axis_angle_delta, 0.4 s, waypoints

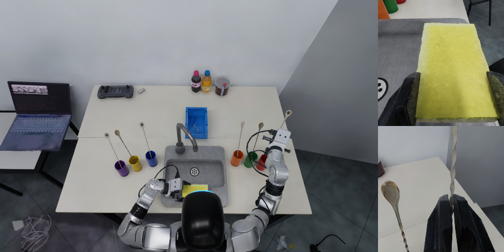R 411 -346 252, 89 -35 -30, -37 -93 0, 4. L 207 35 89, 0 -91 -41, -100 1 -1, 58. Camera -86 32 1086, 54 1 -84, 0 -100 -1

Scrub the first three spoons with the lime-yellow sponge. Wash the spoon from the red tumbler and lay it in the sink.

right position: -2.8 6.4 2.6; rotation: -0.09 -0.95 -0.30 20.2; gripper: 0.0
left position: 5.0 1.6 1.0; rotation: -0.02 0.04 1.00 6.3; gripper: 3.5
